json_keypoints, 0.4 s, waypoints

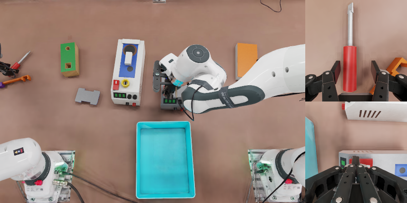R 320 -19 141, 2 25 -97, 100 -4 1, 0. L 503 785 31, 34 -24 -91, -55 -84 2, 58. Camera -38 27 1054, 32 1 -95, -1 -100 -1
{"right": {"points": [316.7, -48.6, 257.1, 309.6, -18.6, 140.7, 329.6, -19.5, 141.0]}, "left": {"points": [463.2, 814.1, 139.8, 482.0, 752.1, 31.5, 524.9, 817.7, 29.7]}}

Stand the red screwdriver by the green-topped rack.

{"right": {"points": [312.3, -53.2, 255.0, 302.8, -23.8, 138.7, 322.8, -24.6, 138.6]}, "left": {"points": [468.0, 820.3, 127.3, 488.0, 760.4, 18.1, 531.0, 825.6, 18.1]}}
